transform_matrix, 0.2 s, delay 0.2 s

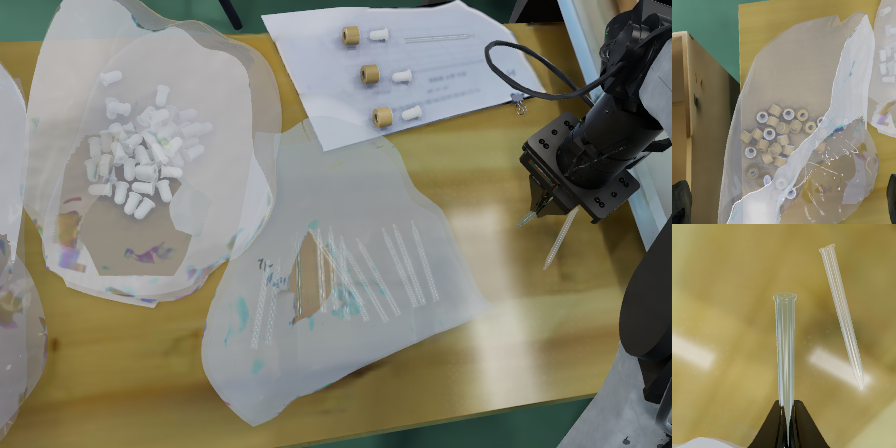R 359 -375 56, 3 2 -100, -82 -57 -3, 5. L 279 291 314, 50 -1 -87, -1 -100 0, 98. Camera 9 -5 707, 44 -20 -88, -9 -98 18
right matrix: 0.572 -0.820 0.026 0.359 -0.820 -0.572 0.017 -0.375 0.001 -0.031 -1.000 0.056; gripper: 0.005
left matrix: 0.869 -0.007 0.496 0.279 -0.006 -1.000 -0.005 0.291 0.496 0.002 -0.869 0.314; gripper: 0.098

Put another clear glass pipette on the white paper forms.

right matrix: 0.935 -0.344 0.090 0.393 -0.347 -0.937 0.027 -0.369 0.076 -0.056 -0.996 0.093; gripper: 0.001
left matrix: 0.868 -0.007 0.496 0.279 -0.004 -1.000 -0.006 0.291 0.496 0.003 -0.868 0.314
